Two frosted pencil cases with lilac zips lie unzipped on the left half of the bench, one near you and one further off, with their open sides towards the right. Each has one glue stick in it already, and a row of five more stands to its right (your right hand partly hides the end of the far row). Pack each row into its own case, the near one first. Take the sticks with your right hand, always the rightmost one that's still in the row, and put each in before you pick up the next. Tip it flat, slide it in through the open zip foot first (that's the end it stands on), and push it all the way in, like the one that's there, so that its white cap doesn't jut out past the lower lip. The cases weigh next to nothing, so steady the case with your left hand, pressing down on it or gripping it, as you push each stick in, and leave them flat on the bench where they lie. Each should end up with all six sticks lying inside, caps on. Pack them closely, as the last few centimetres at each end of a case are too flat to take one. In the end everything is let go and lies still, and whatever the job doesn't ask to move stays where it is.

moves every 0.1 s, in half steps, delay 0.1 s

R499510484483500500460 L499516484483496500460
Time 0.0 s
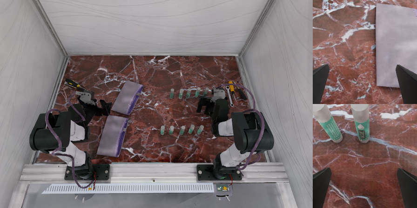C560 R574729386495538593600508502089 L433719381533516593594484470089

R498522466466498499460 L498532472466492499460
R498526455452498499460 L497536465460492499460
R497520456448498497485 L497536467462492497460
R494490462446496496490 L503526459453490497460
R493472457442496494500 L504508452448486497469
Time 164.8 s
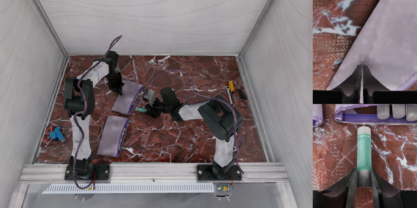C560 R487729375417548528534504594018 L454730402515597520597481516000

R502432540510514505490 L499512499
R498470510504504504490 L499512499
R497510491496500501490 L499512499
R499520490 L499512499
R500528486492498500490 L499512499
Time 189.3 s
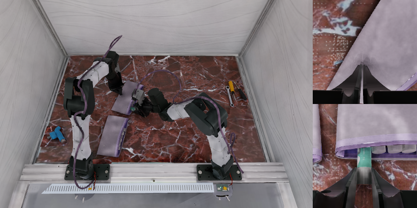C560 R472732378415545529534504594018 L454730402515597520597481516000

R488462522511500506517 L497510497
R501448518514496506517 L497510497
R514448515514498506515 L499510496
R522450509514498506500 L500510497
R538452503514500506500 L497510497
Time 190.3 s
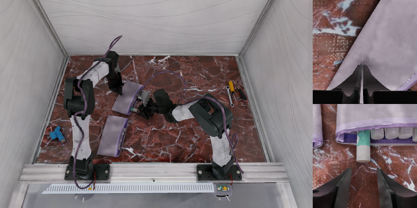C560 R478732377415544529534504594030 L454730402515597520597481516000

R471500522500508497482 L499510496
R464506526499506496500 L499510496
R454500527502506496500 L497510497
R454494527502506496500 L499510496
R458490529503506497500 L497510497
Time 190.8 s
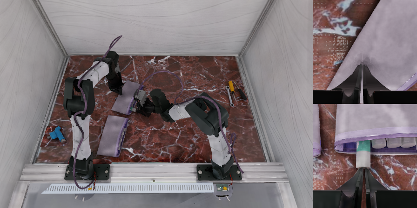C560 R473733378415544529534504594003 L454730402515597520597481516000

R462488530503506497500 L499510496
R474490525503504497500 L500510497
R480492519 L499510499
R505472509504500499500 L499510496
R524452502508496500500 L499510496
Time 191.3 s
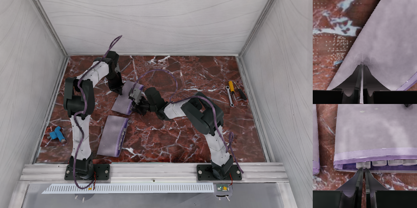C560 R468733380415544528533504594003 L454730402515597520597481516000

R544444500507496499500 L499508496496500501500
R558436495506498497500 L499506496
R566420500 L499504496
R569416501504500499500 L499502496
R564424495500500497534 L499500496
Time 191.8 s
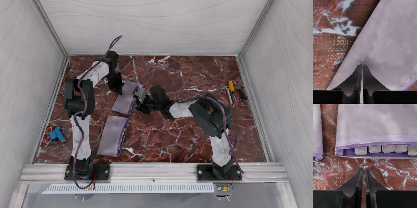C560 R475727379415544528533503594003 L454730402515597520597481516000

R558430492499498496534 L499498496
R539450488497498497523 L499496493
R524468485496498496500 L497494491493500501500
R515486486496498496500 L496482487491500503500
R512492489496500496500 L496472482489500503500
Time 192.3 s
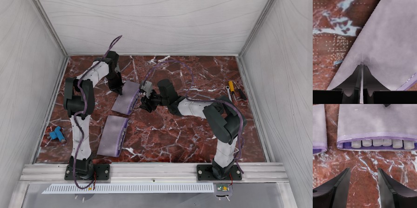C560 R482717379414543528533504594037 L454730402515597520597481516000

R510488493 L495444480489500503500
R510484496 L495418480490500501500
R510484496 L496404487496502501500
R510484496 L499400499503502500500
R509484497 L495410483504502499540
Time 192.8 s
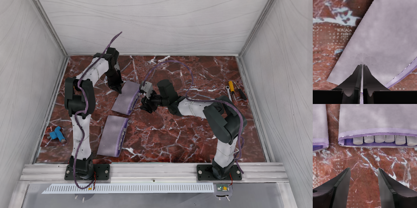C560 R482718378415545527533506594037 L453724402515598516597483517000

R506484500 L490416466504502499540
R504492502 L488428464504502499540
L487422457507502499523
R503504503 L487418463511502497519
R503504503 L487420463511502497510
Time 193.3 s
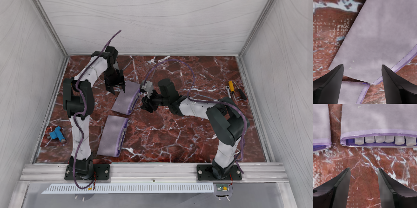C560 R483715377415545527533505594037 L453721398514598514597484518054

L487424471511502497500
L489430480511502497500
L489434480511502497500
L491436479511502497500
L489436477511502497500
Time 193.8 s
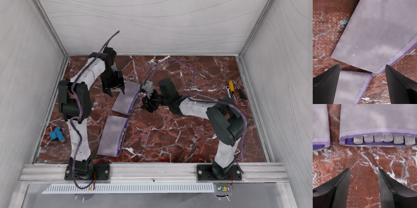C560 R483715378415545528533505594037 L452718393514598513597484518059

L491432481511502497500
L492434488514502498500
L493438493511502497500
L493444493511502497500
L493444496511502497500
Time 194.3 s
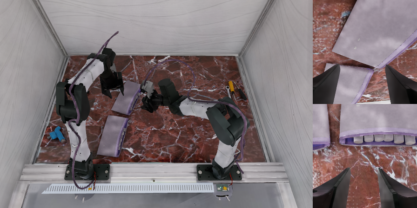C560 R483715377415545528533505594037 L451716390514598513597484518059

L493444496511502497500
L493444496511502497500
L496446496511502497500
L496458496507502499500
L494476497
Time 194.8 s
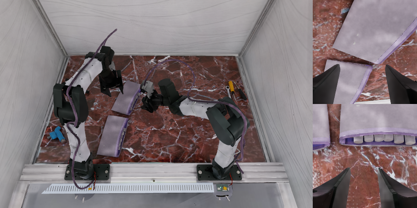C560 R483715377415545528533505594037 L451711390515597518597482517059

L497494500
L498502504
L501502507
L503504506
L501508504
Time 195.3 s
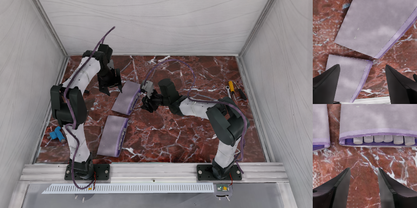C560 R483715378415545528533505594037 L450708389515597519597482516059

L501510501
L501510501
L501510501
L501510501
L501510501
L501508501
L501504501
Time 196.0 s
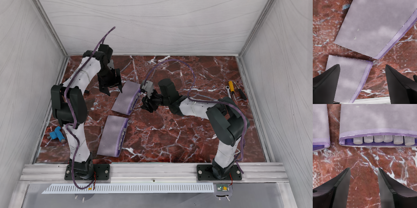C560 R483715378415545528533505594037 L450709389515597518597482516059

hold
hold
hold
hold
hold
hold
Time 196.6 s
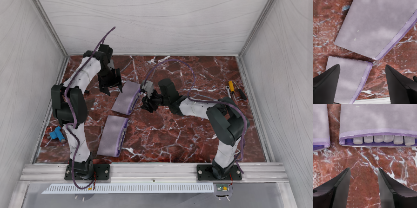C560 R483715378415545528533505594037 L450709390515597518597482516059

hold
hold
hold
hold
hold
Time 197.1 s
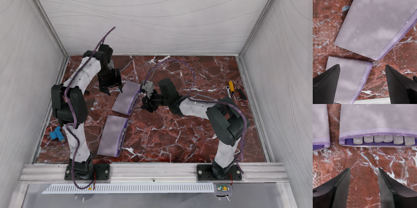C560 R483715378415545528533505594037 L450709390515597518597482516059

hold
hold
hold
hold
hold
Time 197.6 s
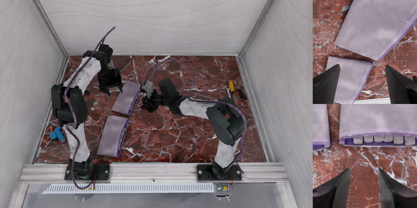C560 R483715378415545528533505594037 L450709390515597518597482516059

done
